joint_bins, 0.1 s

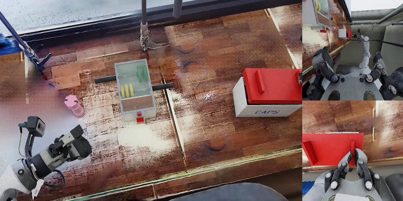R joints 69 -24 -70 -87 26 16 63, 449 -497 170, 27 0 -96, -19 -98 -5, 8. L joints -38 -7 55 -118 -77 -24 -28, 392 159 251, 42 -90 -8, 0 -9 100, 120. Camera 188 38 898, 37 -8 -92, -21 -98 0

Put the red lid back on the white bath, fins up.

125 128 128 129 129 128 126 0 128 128 128 128 128 128 128 254
